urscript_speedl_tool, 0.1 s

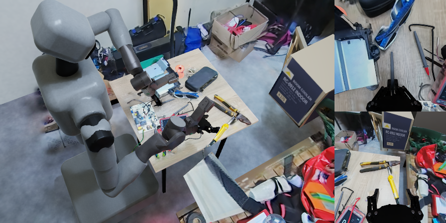R 211 1027 613, 68 57 46, 58 -4 -81, 70. L -23 1164 814, 34 93 15, 40 0 -91, 9. Camera 1177, 1 84 55, 100 -1 0

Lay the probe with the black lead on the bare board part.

speedl(in_tool([0.000, 0.000, 0.000, 0.00, 0.00, 0.00]), a=5) # right
rq_move(0) # right
speedl(in_tool([0.015, 0.001, -0.074, -0.09, -0.09, 0.27]), a=5) # left
rq_move(255) # left
